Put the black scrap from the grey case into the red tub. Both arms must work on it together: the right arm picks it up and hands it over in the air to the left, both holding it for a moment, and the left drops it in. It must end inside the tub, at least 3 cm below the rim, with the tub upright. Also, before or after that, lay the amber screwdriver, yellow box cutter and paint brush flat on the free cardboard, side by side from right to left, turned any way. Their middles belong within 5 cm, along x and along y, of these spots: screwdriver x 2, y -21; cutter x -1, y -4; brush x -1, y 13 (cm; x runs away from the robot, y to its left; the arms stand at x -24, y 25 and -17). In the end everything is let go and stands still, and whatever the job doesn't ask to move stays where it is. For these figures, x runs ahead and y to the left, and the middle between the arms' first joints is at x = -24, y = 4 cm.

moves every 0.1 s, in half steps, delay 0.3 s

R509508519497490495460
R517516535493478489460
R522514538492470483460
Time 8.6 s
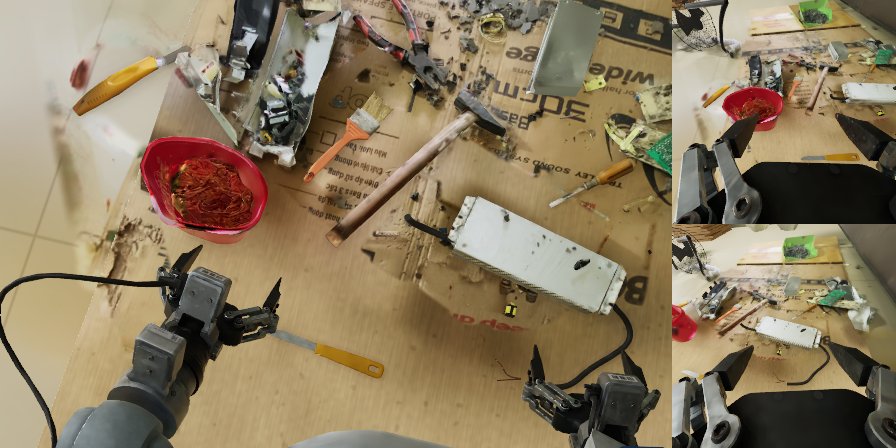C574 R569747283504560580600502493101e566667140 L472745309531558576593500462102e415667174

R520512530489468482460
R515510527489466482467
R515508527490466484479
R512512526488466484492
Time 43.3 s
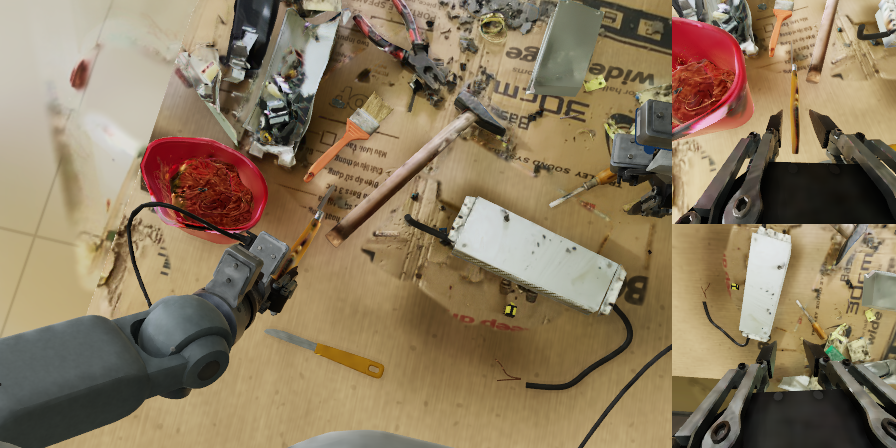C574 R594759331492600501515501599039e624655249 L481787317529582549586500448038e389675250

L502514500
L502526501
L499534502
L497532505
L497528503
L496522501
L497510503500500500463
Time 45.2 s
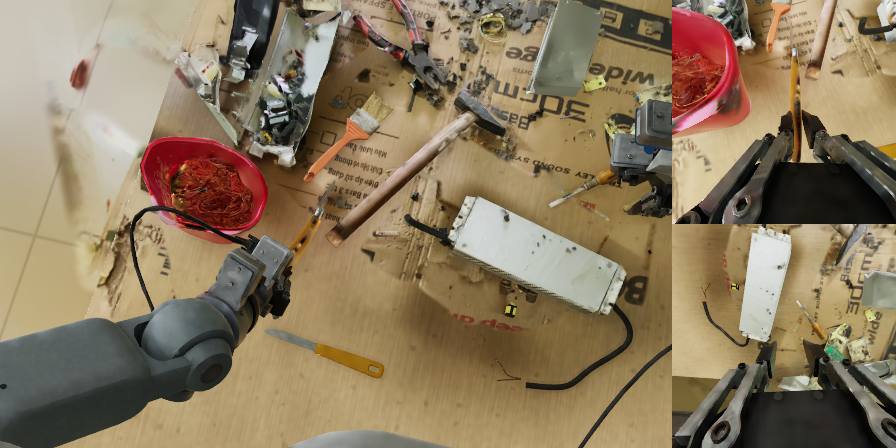C574 R594759331492600501515501599039e624655249 L482787316529583548586500448015e389675249

hold
hold
hold
L524496482
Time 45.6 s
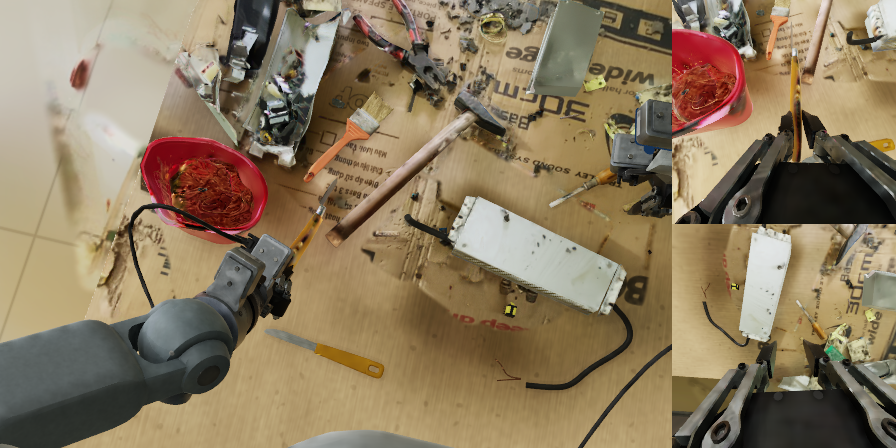C574 R594759331492600501515501599039e624655249 L482783315529582548586500448015e388675247

L549492465
L549492465
L547496464500510502490
L551496463503518503490
L563494456502520501490
L560496461505520503490
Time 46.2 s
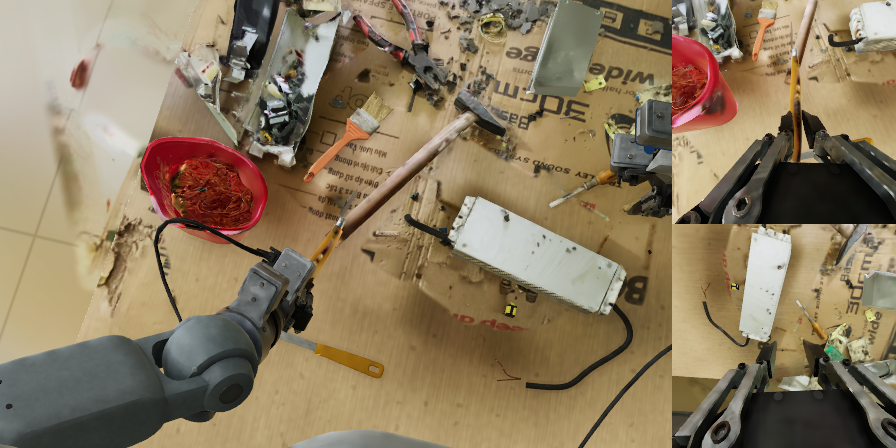C574 R594759331492600501515501599039e624655249 L490782310529582548585501447015e391678246

L562500458505522503490
L560502459502522501490
L557502462502522501490
L559502461503522503490
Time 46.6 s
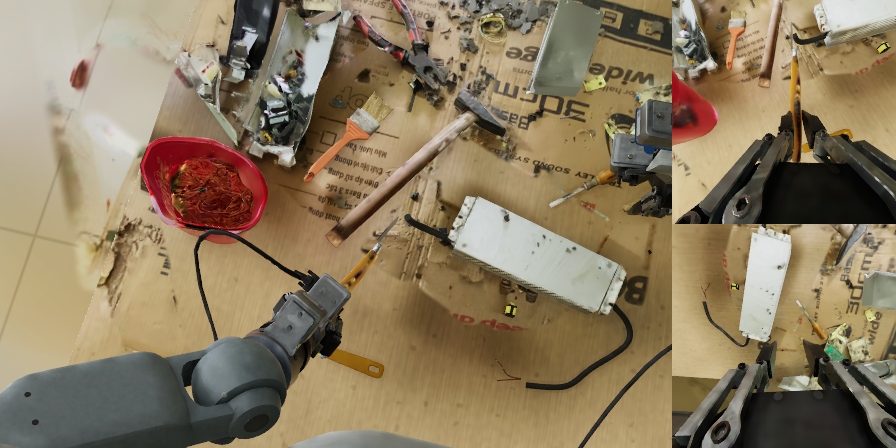C574 R594759331492600501515501599039e624655249 L501781302534582546576504436015e395681247

L558502459503520503490
L560502459503522503490
L560506459503522503490
L559506461505520503490
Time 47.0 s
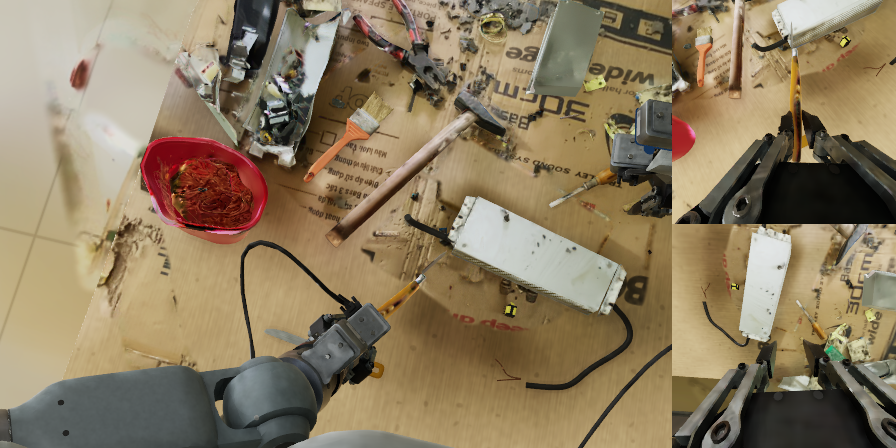C574 R594759331492600501515501599039e624655249 L513782293539582542565507425015e400685248

L551524463505520503490
L547540466503518503490e540518531
L539544472503516503490e539514534
L525548486502510501490
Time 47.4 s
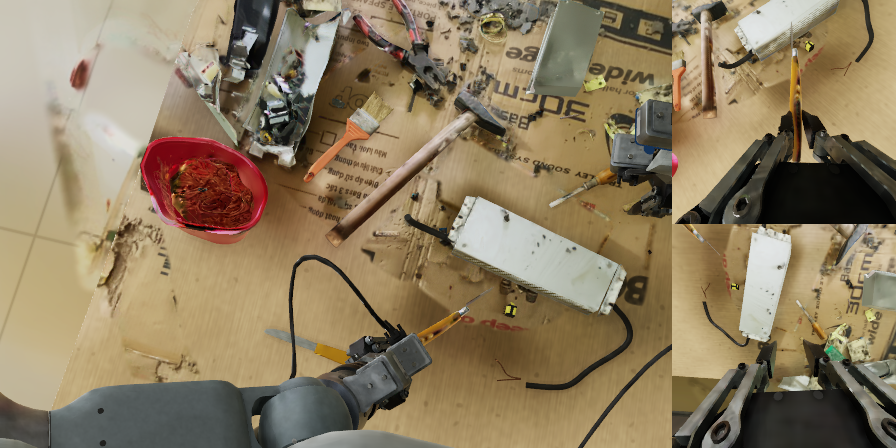C574 R594759331492600501515501599039e624655249 L525783285544582538553511416015e407690251

L509552494
L498538500
L499516502500500502516
L500502502500500500516
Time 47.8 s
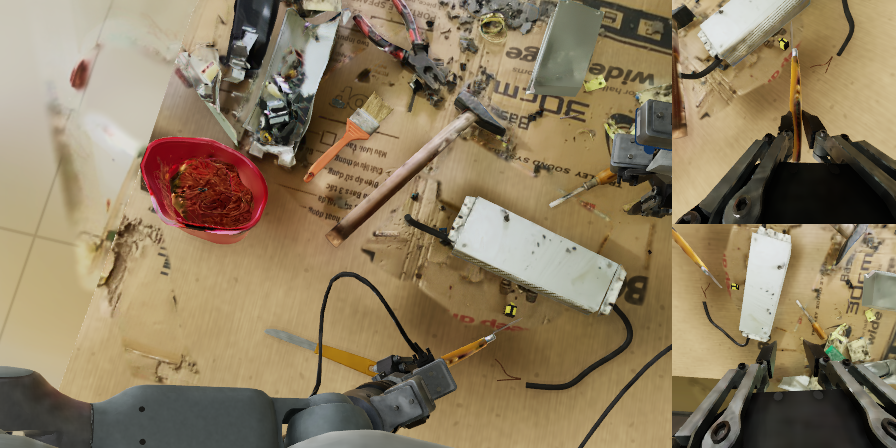C574 R594759331492600501515501599039e624655249 L533792280546581535545512412015e414693255

L502500501500500500514
L500500502500500500505
hold
hold
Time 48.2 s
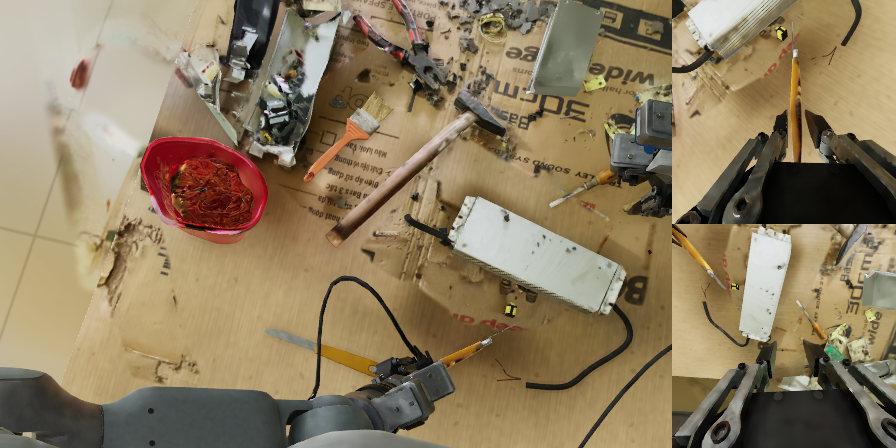C574 R594759331492600501515501599039e624655249 L532795279546582535545512412027e415694254

hold
hold
L503496489500500500526
L507490480500500500526
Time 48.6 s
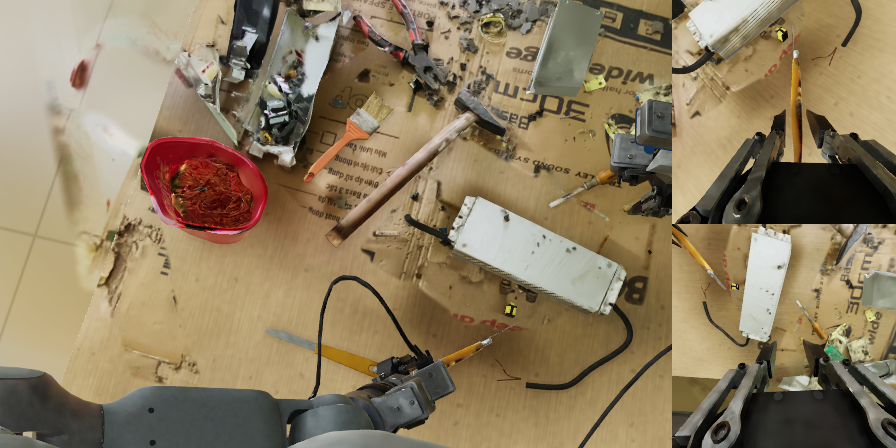C574 R594759331492600501515501599039e624655249 L533795280546582535545512412029e415694254

L510490481500500500518
L509494479500500500505e506500509
L508496482e507500511
L512494481
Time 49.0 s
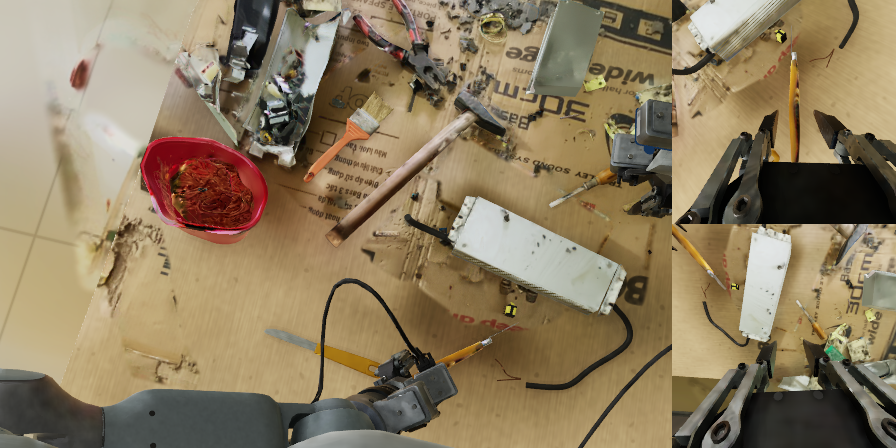C574 R594759331492600501515501599039e624655249 L534794278546582535546513412054e416694254

L510494489
L505498488
L506500484
L507498480e506500509
